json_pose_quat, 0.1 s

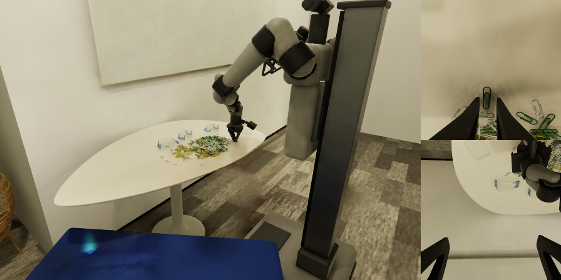R 275 -243 360, 57 1 -82, -3 100 -1, 90. L 380 -130 15, 0 0 -100, -23 97 0, 16. Camera -319 979 540, 57 -73 -38, -79 -62 0
{"right": {"position": [0.275, -0.243, 0.360], "rotation": [0.296, -0.016, 0.955, -0.001], "gripper": 0.090}, "left": {"position": [0.380, -0.130, 0.015], "rotation": [0.000, 0.114, -0.993, 0.000], "gripper": 0.016}}

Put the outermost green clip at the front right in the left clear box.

{"left": {"position": [0.379, -0.131, 0.010], "rotation": [0.001, 0.112, -0.994, 0.001], "gripper": 0.017}}
